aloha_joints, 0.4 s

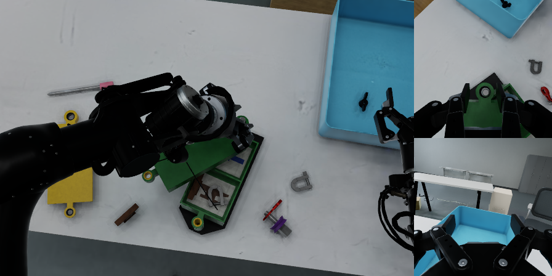R joints 22 -39 41 68 55 28 12, 533 -355 194, 99 12 -3, 12 -98 14, 88. L joints -91 2 10 -62 -110 38 -6, 449 -38 148, 30 -40 -87, -80 -60 0, 42. Camera 174 -2 1019, 25 3 -97, 11 -99 0
[-1.596, 0.041, 0.183, -1.082, -1.920, 0.667, -0.112, 0.48, 0.378, -0.676, 0.714, 1.181, 0.953, 0.487, 0.205, 1.00]

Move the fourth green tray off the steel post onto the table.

[-1.597, -0.013, 0.292, -1.022, -1.961, 0.590, -0.066, 0.47, 0.378, -0.676, 0.714, 1.181, 0.953, 0.487, 0.205, 1.00]
